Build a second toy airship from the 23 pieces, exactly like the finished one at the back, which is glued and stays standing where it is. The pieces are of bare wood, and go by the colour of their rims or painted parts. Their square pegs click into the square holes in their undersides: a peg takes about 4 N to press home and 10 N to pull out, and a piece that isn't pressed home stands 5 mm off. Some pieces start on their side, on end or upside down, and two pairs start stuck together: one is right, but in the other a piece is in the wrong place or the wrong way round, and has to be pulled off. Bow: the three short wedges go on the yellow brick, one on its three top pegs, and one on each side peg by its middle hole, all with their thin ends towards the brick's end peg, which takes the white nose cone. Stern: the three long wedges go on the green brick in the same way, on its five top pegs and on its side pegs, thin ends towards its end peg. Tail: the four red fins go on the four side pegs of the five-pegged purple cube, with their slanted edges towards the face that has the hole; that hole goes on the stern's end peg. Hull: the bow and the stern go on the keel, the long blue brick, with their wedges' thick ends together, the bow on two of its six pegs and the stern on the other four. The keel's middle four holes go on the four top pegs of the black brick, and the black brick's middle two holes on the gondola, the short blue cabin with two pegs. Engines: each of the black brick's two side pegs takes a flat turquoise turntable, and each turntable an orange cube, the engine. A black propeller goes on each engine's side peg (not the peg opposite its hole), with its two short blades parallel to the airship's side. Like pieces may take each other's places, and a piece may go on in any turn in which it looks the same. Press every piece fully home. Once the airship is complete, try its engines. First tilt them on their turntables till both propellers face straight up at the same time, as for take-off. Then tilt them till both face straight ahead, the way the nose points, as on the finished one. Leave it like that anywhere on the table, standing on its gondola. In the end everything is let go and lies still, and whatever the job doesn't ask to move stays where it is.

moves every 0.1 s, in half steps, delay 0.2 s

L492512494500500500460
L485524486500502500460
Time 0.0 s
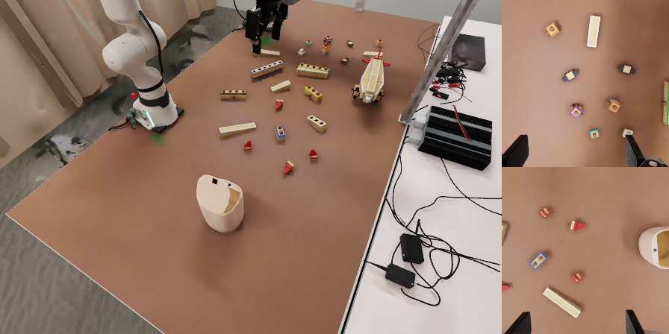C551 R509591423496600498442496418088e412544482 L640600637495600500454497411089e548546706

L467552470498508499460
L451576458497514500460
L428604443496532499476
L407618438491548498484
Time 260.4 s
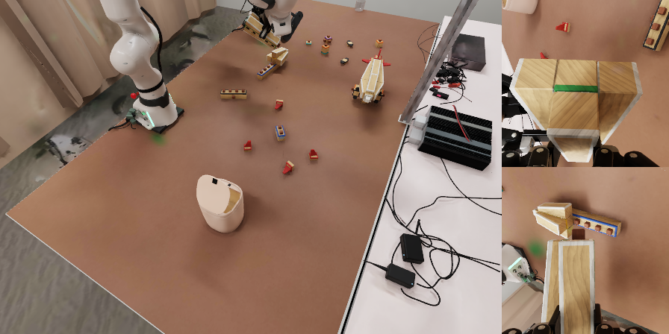C551 R512637544481573565449550430032e414544494 L510635553518572433478570568032e471563705

L498506506
L498506506
L498506506
R499500502 L498506506
R498504506 L498506506
R498504506500500500514 L498506506
R498504506500500500512 L498506506
R498504506500500500512 L498506506
R499506504498500499506
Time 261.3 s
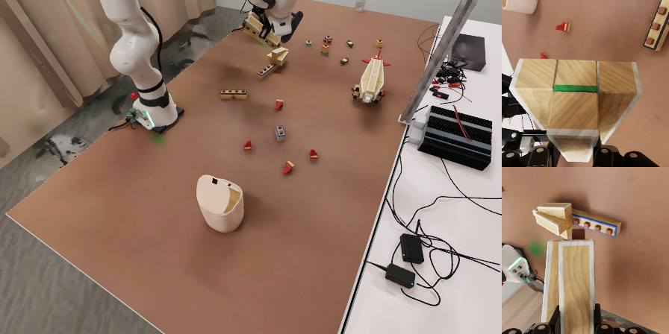C551 R512637544481573565449549430035e414544494 L510636553518572433478569569032e471563705

R497518500 L494470485491500498490
R493524500 L491458478488500499490
R494526498 L491458478488502499490
R497524498 L490466483491502498490
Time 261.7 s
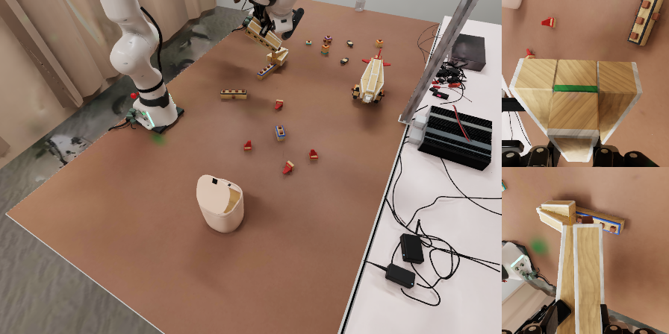C551 R513634545480573566450550429044e414544494 L511641556519575436478566571032e471563705

R498518499 L494478491
R500512500 L495482494
R500506500 L497494500
L499502504
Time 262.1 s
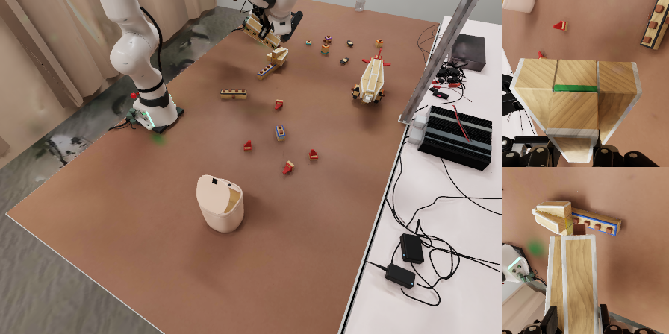C551 R512637544481573565449549429044e414544495 L510636553519572433478570568032e471563705

L501506506
R503490492 L502506504
R504482485 L504506505
R508464469 L504506505
R513444452 L504506505
R516428439 L511506518502498501490
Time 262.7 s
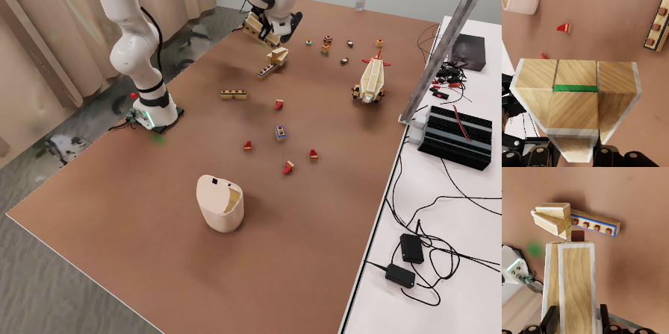C551 R512638544481574565449549429044e414544495 L510635553519571432479570568032e471563705

R516420432 L518504529500496503490
R513432442 L530500550497486518490
R509446454 L536498565493476532490
R503466472 L536500569490464550490
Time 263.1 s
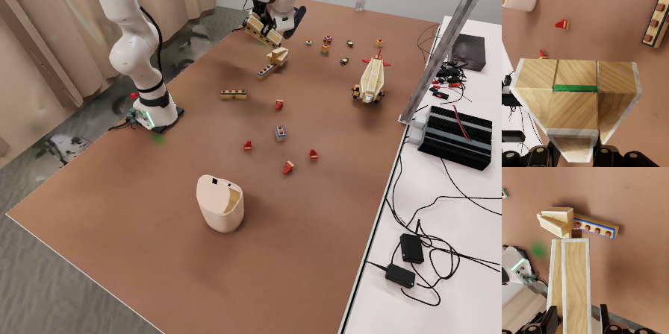C551 R514630537483574565449550429044e413543494 L512636555520572433477570568032e471563707

R499480484 L530504567489458562490
R497486490 L523510560491454568490
R497488490 L517512550492454571490
R499490492 L511514546493452572490
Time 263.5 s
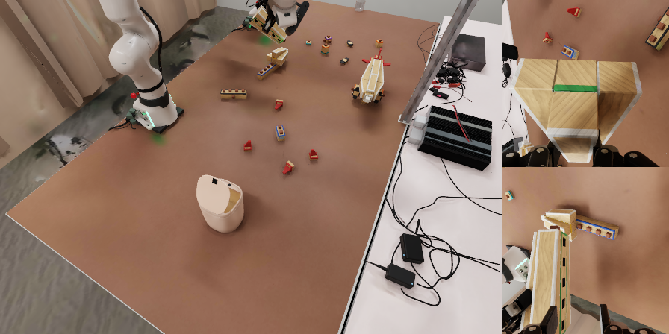C551 R515626534483574565450550429044e412543493 L519634565518572433451566558032e474559713

R503494492 L509514542493452572490
R505498496 L506516542496452572490
R504502501 L504514541496452572490
R503504502 L504516538497450570490
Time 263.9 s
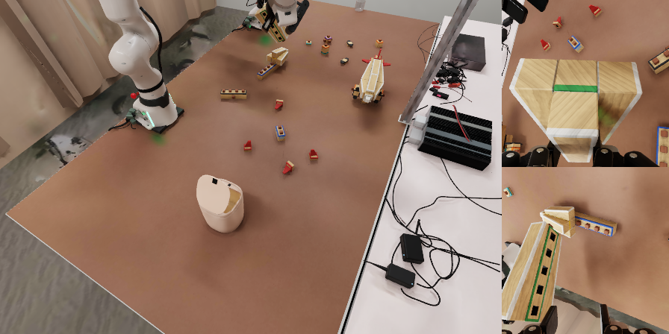C551 R515624533481574565450550429044e413543493 L524634572511574433420546538032e478556718

R503504502 L502514537497450570490
R503504502 L504516535500450570490
L504516535500450570490
L502516534501450568490
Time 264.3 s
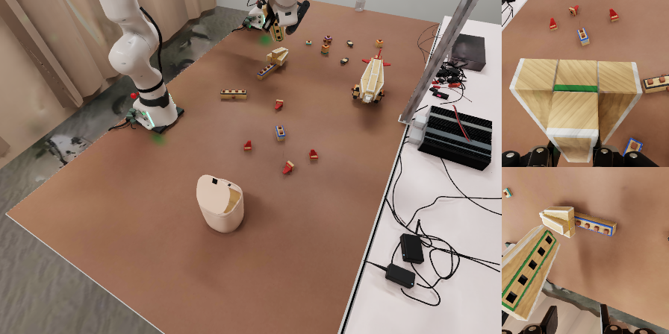C551 R515624532481574565449549429044e413543493 L527636578504575434402516512032e480554722

L500516533502450567490
L499516532504450568490
L497516530504448568490
L497516528505448566490
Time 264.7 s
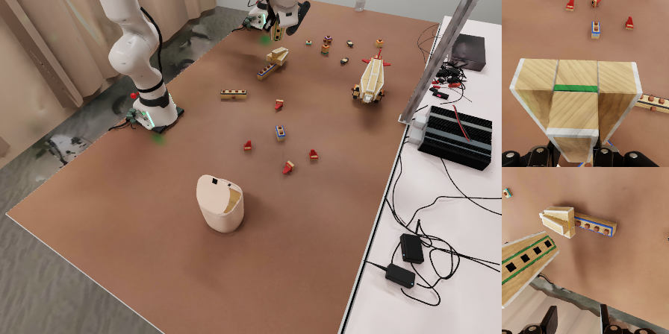C551 R515624532481574565449549429044e414544492 L530638584497576435403483485032e483553725

L495516526508448566490
L490518523508448566490
L490520520508448566490
L486522515509448564490
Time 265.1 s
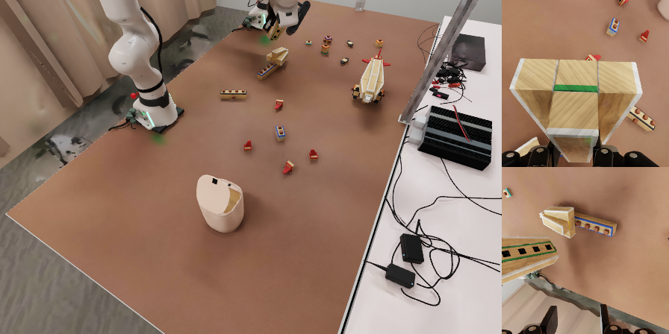C551 R515624532481574565449549429044e414544492 L532640589491577437421456458032e484552726

L486526512511450566490
L481528506512450567490
L480530500512450567490
L476532495514448568490
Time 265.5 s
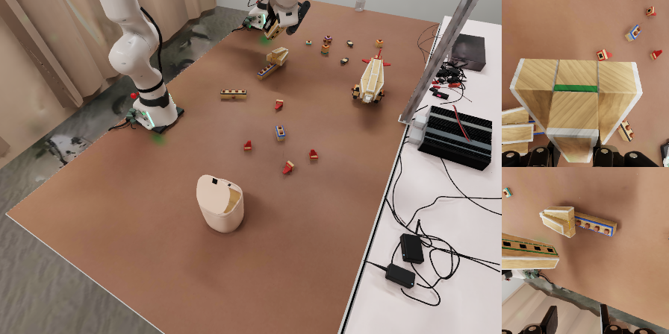C551 R515624533481574565449549429044e414544492 L532643592485577438453439436032e485551726

L476534489515448566490
L472534484518448566490
L472534481518448566490
L469532474518448566490
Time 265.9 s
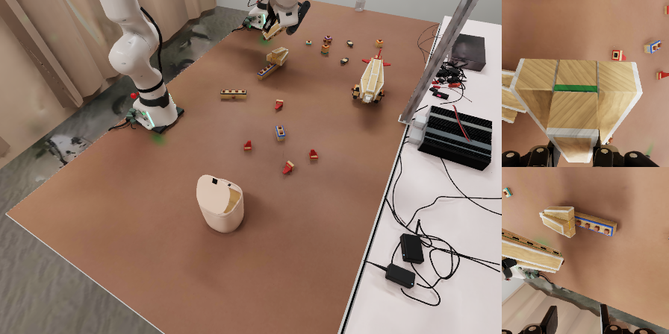C551 R515624533481574565449549429044e414544492 L531648594479577440493437423032e489549724

L468530469518448566490
L467528460521448566490
L466528455522448564490
L465530446523448562490
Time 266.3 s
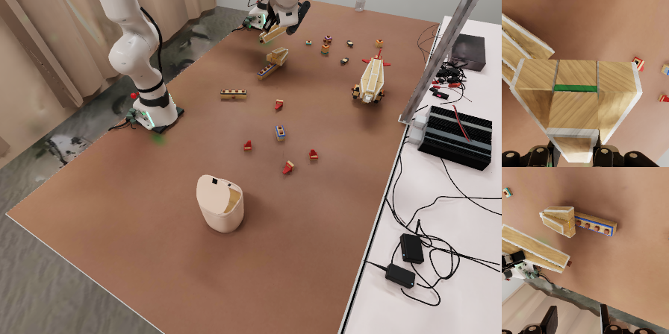C551 R515624533481574565449549429044e414544492 L528654594473577442533451419032e495546721

L466532442523448562490
L460540433523450560490
L455544424524450558490
L455540424516464545490
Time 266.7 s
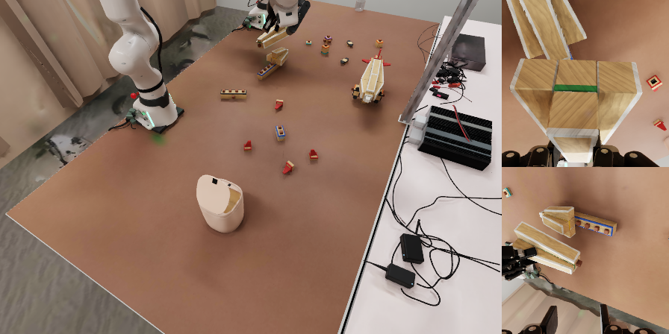C551 R515624533481574565449549429044e414544492 L524660591466576445564476427032e505544714

L455532426509476534490
L465520436502486524490
L474512448498490519490
L478504459496494515490
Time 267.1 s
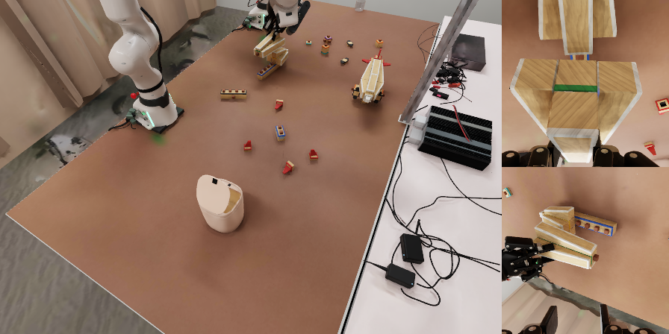C551 R515624533481574565449549429044e414544492 L520667585463576447579495439032e519543705

L481500468496496509490
L482496471494498508490
L482494474494500505490
L482492474494500505490
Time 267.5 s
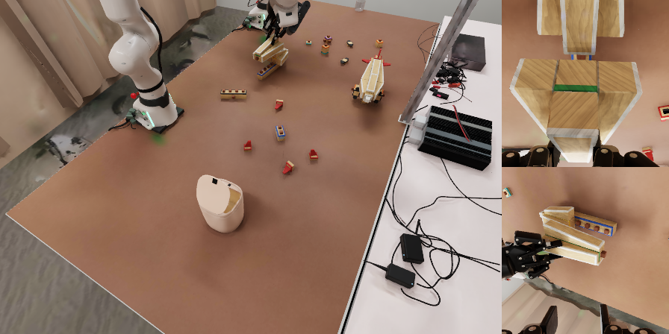C551 R515624533481574565449549429044e414544492 L519671583461575447581500441032e528544700

L482492474494500505490
L480492473492500504490
L480492473492500504490
L479492474494500505490
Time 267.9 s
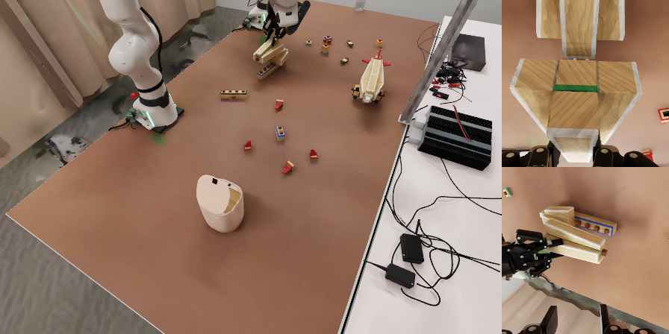C551 R515624533481574565450549429044e414544492 L519672583461575447581500441032e529544699

L479492474492500507490
L479490474492500507490
L480488473494500505490
L480486473494500505490
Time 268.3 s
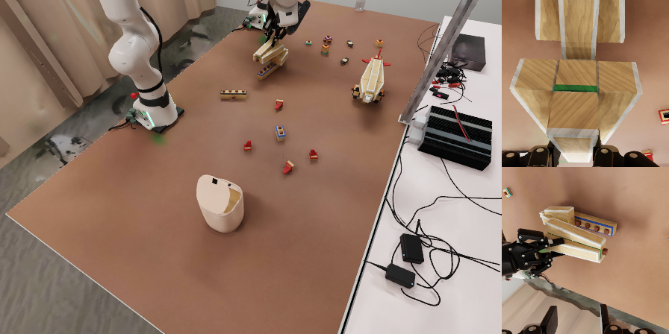C551 R515624533481574565450549429044e414544492 L519673583461575447581500441032e531545698

L480484473492500504490
L482484474494500505490
L484488478495500504490
L491492486
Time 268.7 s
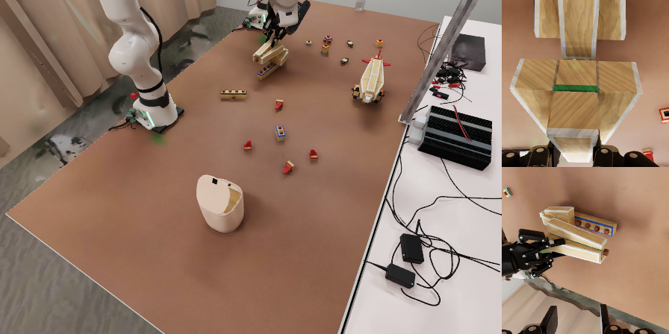C551 R515624533481574565450549429044e414544492 L518672582461575446581500441032e531545697

L497496490
L502500497
L504500501
L503500502
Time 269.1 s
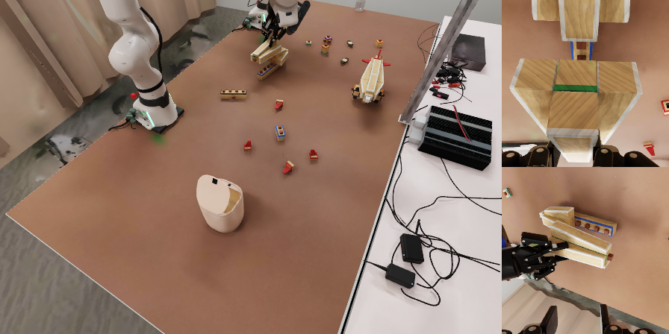C551 R515624533481574565449549429044e414544492 L516671579460573445581500441032e533545696

hold
hold
hold
hold
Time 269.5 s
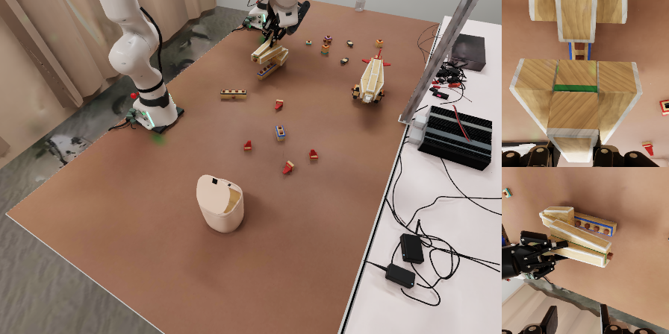C551 R515624533481574565449549429044e413544492 L517671579460573445581500441032e533545696

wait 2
L499524502
L497548498
L492566497500502503490
L486574492
L487566488501502506490
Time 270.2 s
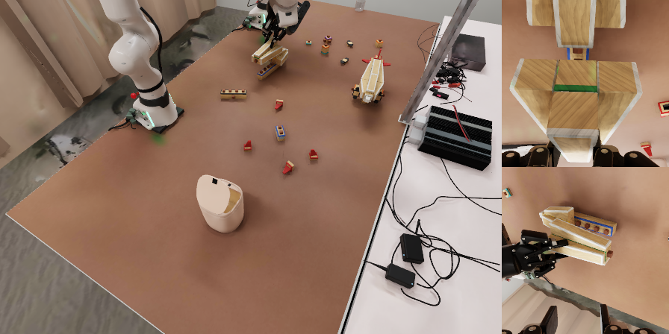C551 R515624533481574565449549429044e413544492 L517673580461573444581499442032e536546695

L494562488
L497560500
L503556510506502499490
L503556520508502499490
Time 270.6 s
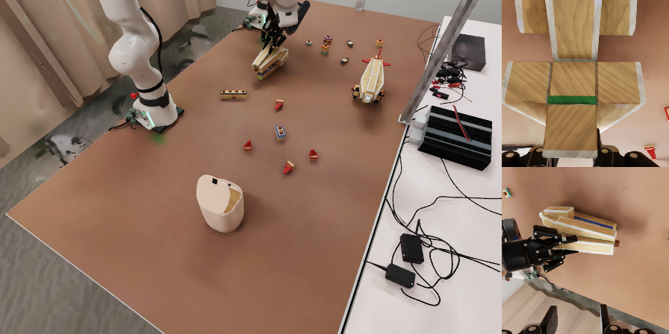C551 R515624533481574565449549429044e413544492 L516679577459571442581500441033e545551689

L502558527510502500490
L504552525508502499490
L503538520507502498490
L502526514
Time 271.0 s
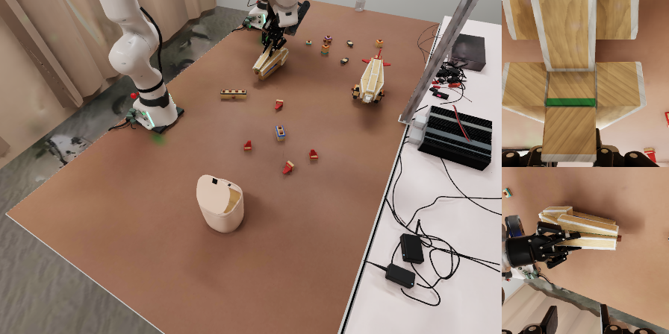C551 R515624533481574565449549429044e413544492 L516683577458571443581500441032e548553686

L500518510
L500516510
L500516510
L500514510
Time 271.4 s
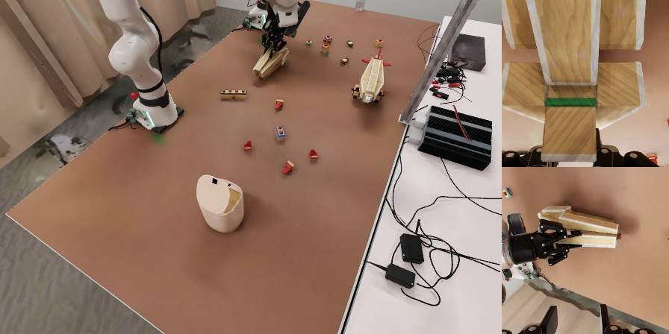C551 R515624533481574565449549429044e413544492 L516685578458571444581501441032e549554685

L501512508
L501510506
L501506506
L500504503
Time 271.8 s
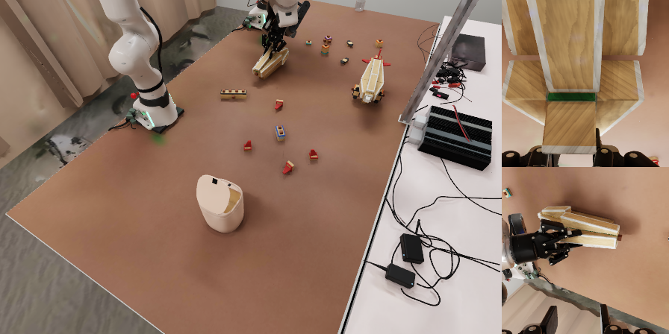C551 R515624533481574565449549429044e413544492 L516686579458572445580501441032e549554684

hold
hold
L503502502499496502490
L506504505
L511504506499492502490
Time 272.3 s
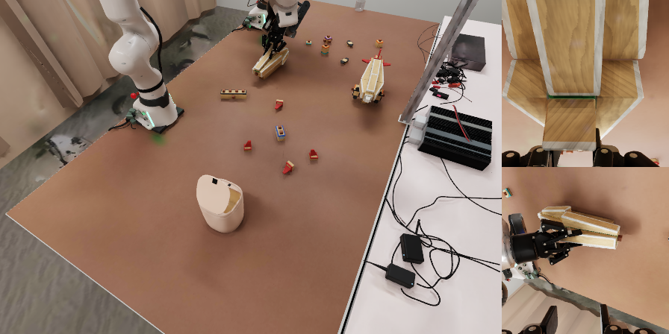C551 R515624533481574565449549429044e413544492 L517687579459573445581501441032e549554684

L512504504499492502490
L510504503499494502490
L507502500
L506502499
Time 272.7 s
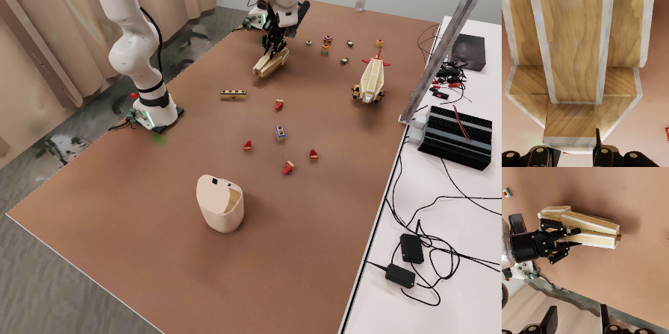C551 R515624533481574565449549429044e413544492 L517688580460572444582501443032e549554684

L504502498
L504502498
hold
L500502497
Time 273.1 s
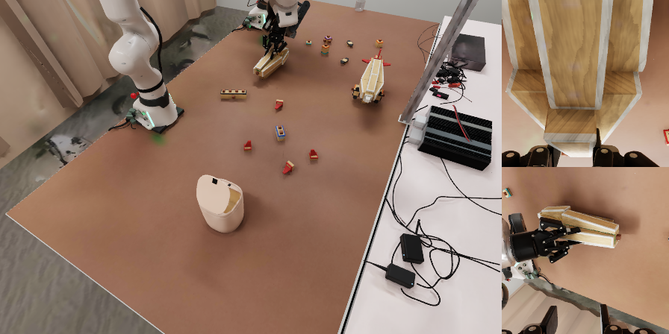C551 R515624533481574565449549429044e413544492 L518688580461573444583501444032e549554684

L498500496
L498500496
L498500496
L496500495
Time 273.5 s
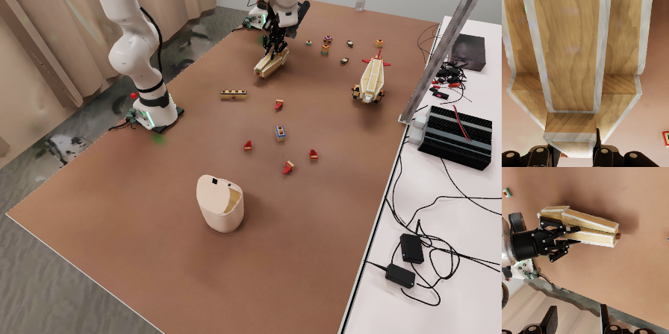C551 R515624533481574565449549429044e413544492 L519689581461573444583501444032e549554684

L496500495
L496502495
L496502495
L498502493
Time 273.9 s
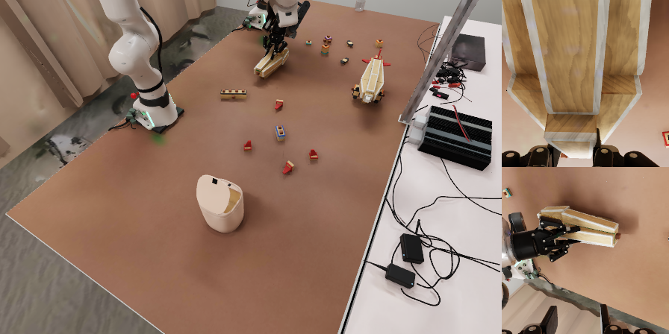C551 R515624533481574565449549429044e413544492 L519689581461573443583500444032e549554683

L496500492
L497498490
L497500490
L497502490
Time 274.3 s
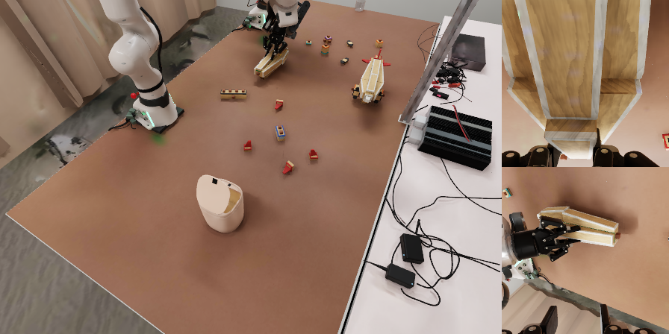C551 R515624533481574565449549429044e413544492 L519690581461573444583501444032e549555683

L497506490
L497504490
L497504490
L497502490
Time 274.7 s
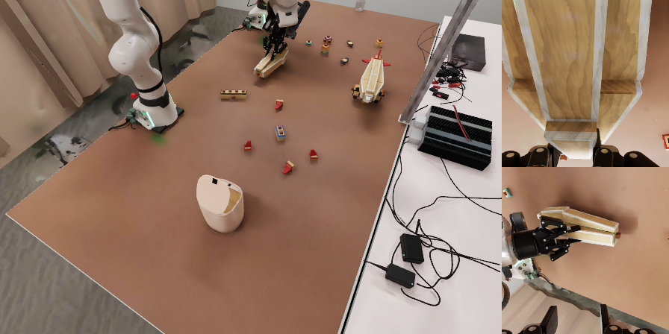C551 R515624533481574565449549429044e413544492 L519690581461573443583501444032e549555683

L497502490
L497502490
L497502490
L497502490
L496502492
L496502492
L496502492
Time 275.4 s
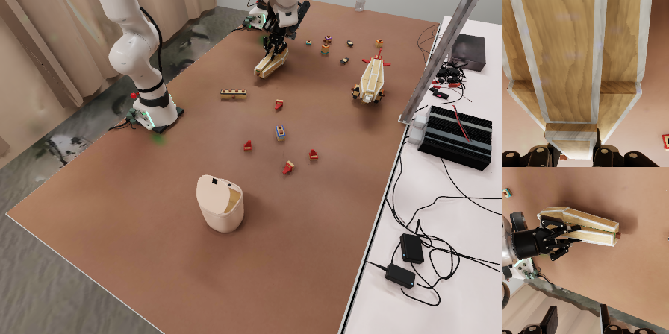C551 R515624533481574565449549429044e413544492 L519690581461573443583501444032e549555683

L496502492
L496502492
L496502492
L495510494
L494518498496500505490
L495528506499500504490
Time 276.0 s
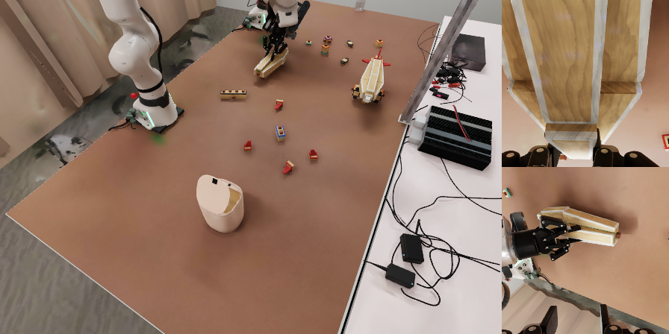C551 R515624533481574565449549429044e413544492 L519690581461573443583501445032e549555683

L496536512503502502490
L496544519506502502490
L496550525509504502490
L496554529512504501490
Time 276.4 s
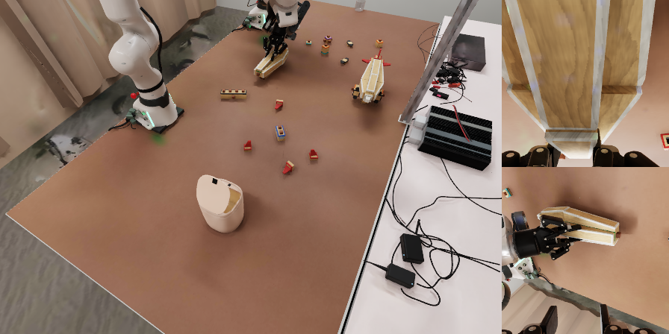C551 R515624533481574565449549429044e413544492 L519691581461572442584500445032e549555682

L500500500500500500490
hold
L499492494
L499492494
L499492494
L499492494
L499492494500500500514
L499492494500500500513
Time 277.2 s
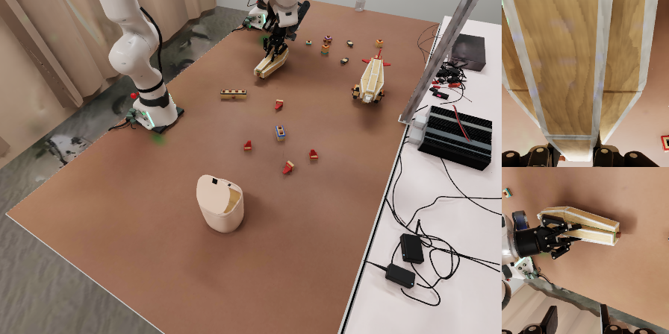C551 R515624533481574565449549429044e413544492 L519692581461572442584500445032e549556682

L499492494500500500513
L499492494500500500507
L498494499
hold
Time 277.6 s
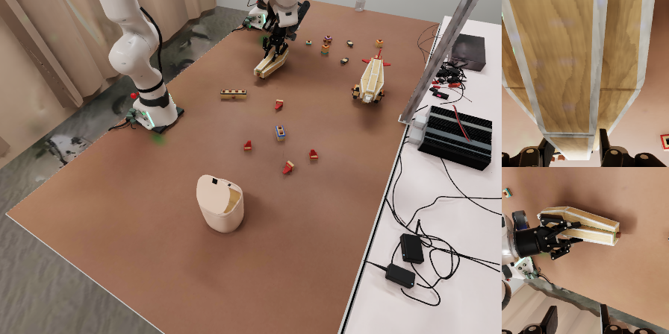C551 R515624533481574565449549429044e413544492 L519692581461571442584500445045e549556682

L500498503
L502498504
L502498504
L502498504
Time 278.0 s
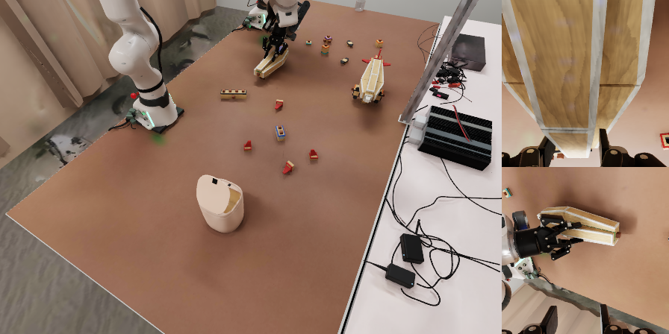C551 R515624533481574565449549429044e413544492 L519691580461571441584501446045e549556682

L502498504
L501498506
L501498506
L504492511
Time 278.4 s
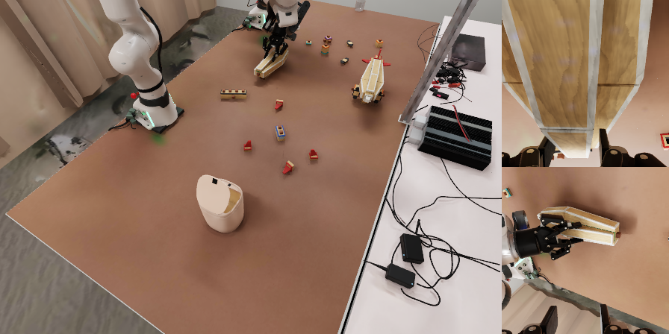C551 R515624533481574565449549429044e413544492 L519691580461571442584501445045e549556682

L508484516
L516470529
L523456542
L546438565499504494505
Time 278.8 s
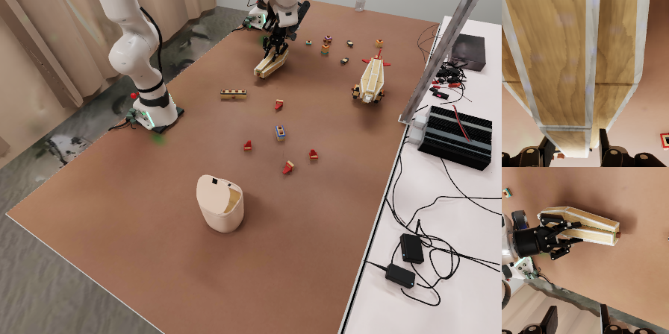C551 R515624533481574565449549429044e413544492 L519691580461572442584501445045e548555683

L565426584497510490505
L600434600493526472505
L626448612494542455500
L634464611492556444500
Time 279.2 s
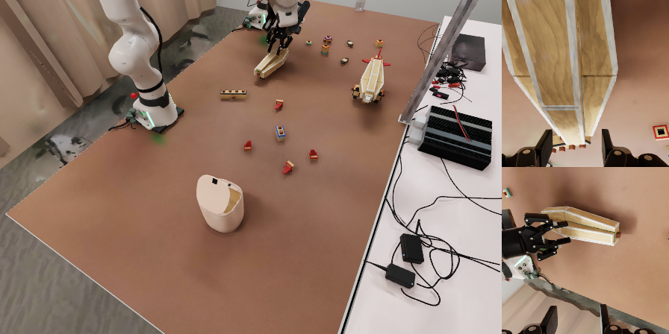C551 R515624533481574565449549429044e413544492 L526683585461572443581498442050e542549691

L633474602493564442500
L630482593492570444500
L631488586491576446500
L633494582494578448500
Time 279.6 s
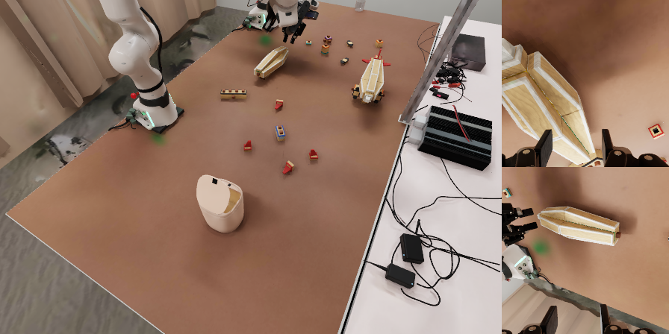C551 R515624533481574565449549429044e413544492 L547678599468581451558476422050e528543703

L637496580494582451500
L638498576496584455500
L640494570497586458500
L642496564499586462500
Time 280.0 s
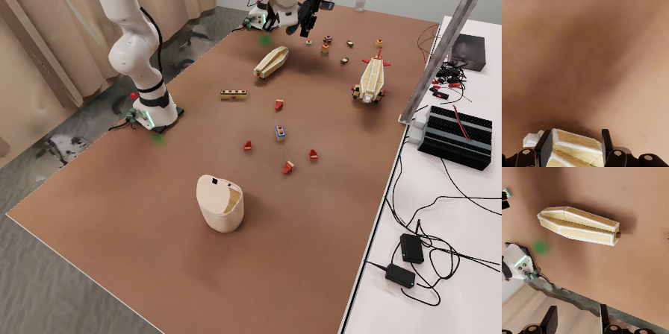C551 R515624533481574565449549429044e413544492 L569678612476589462515465408050e527543706

L642500561499588464500
L642508557503590470500
L644516555505592474500
L643524552507592478500
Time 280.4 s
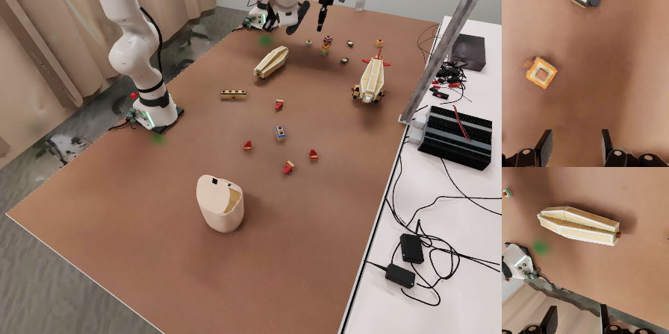C551 R515624533481574565449549429044e413544492 L591676625486595474466470411050e532543707

L643528550507594480500
L640534547509594484500
L637538548511594486500
L638544549514594488500
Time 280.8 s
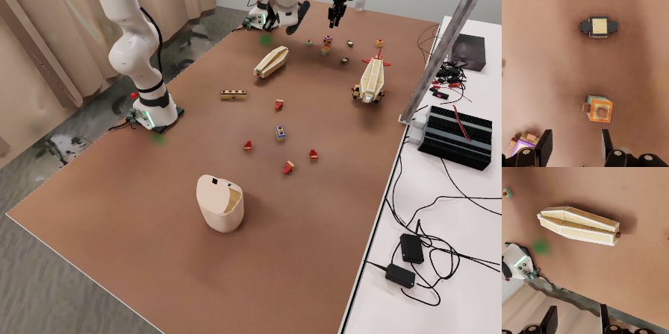C551 R515624533481574565449549429044e413544492 L613677635494599486425486435050e542544708

L640552550517594490500
L622570541515574496500
L600586533510556503500
L564588518505536506500
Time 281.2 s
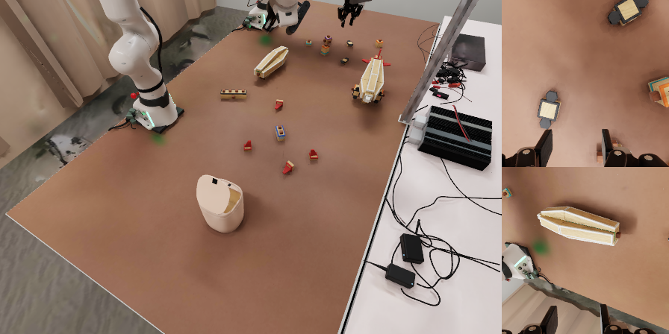C551 R515624533481574565449549429044e413544492 L633681644501600497403501474050e555548708

L535584506501522508500
L520566497498514506500
L512548494498510503500
L511532496498508503500
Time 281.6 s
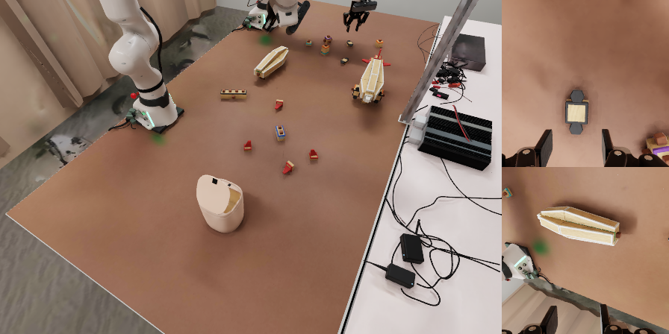C551 R515624533481574565449549429044e413544492 L642691648501600501400501490050e566554707

L511522498498508503500
L511518498499506502500
L511518498499506502500
L508518499498506503500
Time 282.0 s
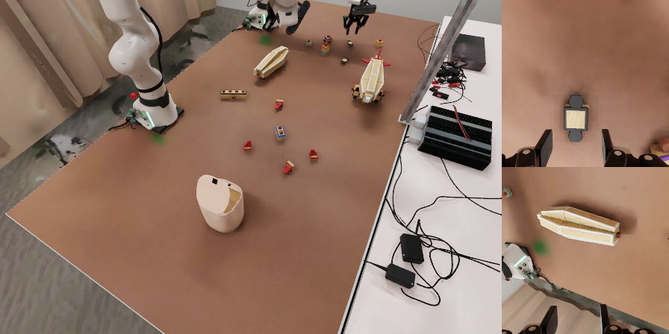C551 R515624533481574565449549429044e413544492 L642694647501600501400501491050e569556706

L508518499498506503500
L508518499498506503500
L505514496
L504510495
